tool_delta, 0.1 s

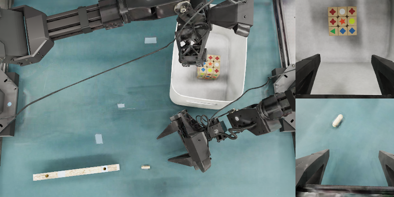R 40 766 34, -81 49 -31, -45 -19 87, 61. L 122 628 272, 34 94 -5, -12 -1 -99, 61. Camera 810, -1 97 22, 100 1 0

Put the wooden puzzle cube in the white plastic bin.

R500500500500500500500 L505496484501503499501
